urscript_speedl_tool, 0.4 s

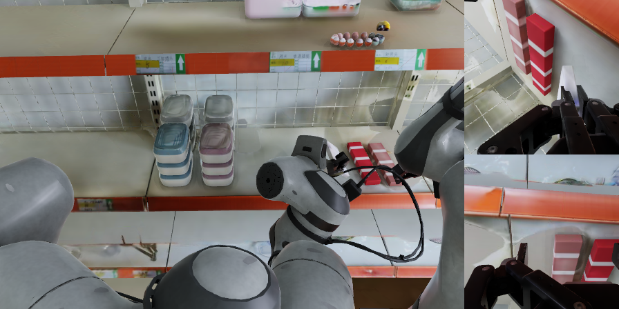R 440 640 610, -2 92 39, -100 1 -6, 88. L 264 653 664, 60 52 60, -64 77 -3, 9. Camera 706, -2 67 75, 100 2 0

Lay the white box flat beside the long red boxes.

speedl(in_tool([0.002, 0.003, 0.002, 0.00, 0.01, 0.00]), a=5) # right
rq_move(1) # right
speedl(in_tool([0.015, -0.006, 0.048, -0.01, 0.00, 0.00]), a=5) # left
rq_move(255) # left
